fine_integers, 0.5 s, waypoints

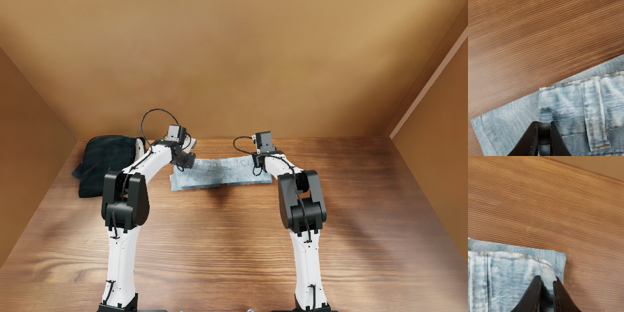R 596 -178 64, 68 -7 -73, 14 -96 23, 9. L 573 161 61, 47 -6 -88, -30 -95 -9, 9. Camera -41 -67 838, 64 2 -77, 1 -100 -3
59597,-17773,6383,27631,3218,10685,893,57272,16149,6091,-29928,4879,-7545,866

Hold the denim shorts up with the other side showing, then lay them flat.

60907,-18186,3760,28302,3526,9697,0,57705,16483,4214,-30709,4397,-6467,0
